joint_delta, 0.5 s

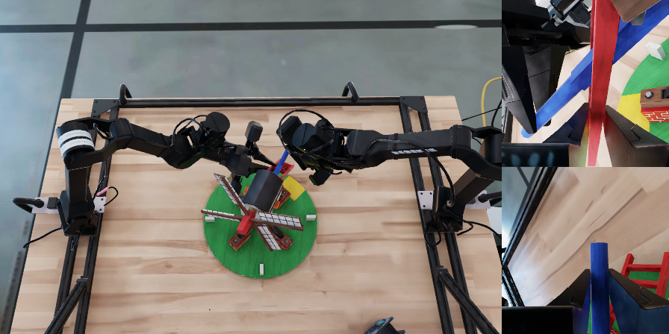R joints -14 95 60 -17 21 109, 164 -73 117, 48 48 -73, -47 -56 -68, 12. L joints 24 112 53 37 32 53, 120 -25 110, -16 -93 -33, -71 34 -62, 9. Camera -297 26 1022, 41 0 -91, -1 -100 -1

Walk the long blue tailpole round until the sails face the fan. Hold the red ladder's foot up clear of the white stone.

R436607625523315277498 L428406347590223385496
